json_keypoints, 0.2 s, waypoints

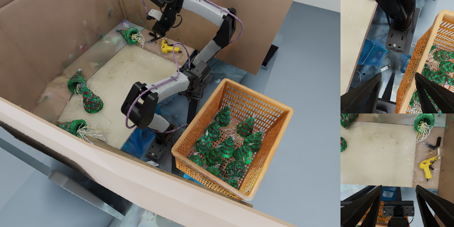R 229 -209 271, 41 0 -91, 0 -100 0, 62. L -32 -42 136, 13 -46 -88, -97 -26 -1, 62. Camera -235 586 968, 24 -48 -85, -89 -45 0
{"right": {"points": [180.0, -208.9, 380.5, 228.9, -167.9, 270.9, 229.0, -250.0, 271.0]}, "left": {"points": [-47.5, 12.6, 241.8, -72.0, -52.9, 136.0, 7.4, -31.8, 136.5]}}

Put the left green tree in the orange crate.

{"right": {"points": [180.0, -208.9, 380.8, 228.9, -167.8, 271.2, 229.0, -250.1, 271.3]}, "left": {"points": [14.0, 42.3, 253.3, -2.8, -15.4, 141.6, 72.4, 18.6, 143.2]}}
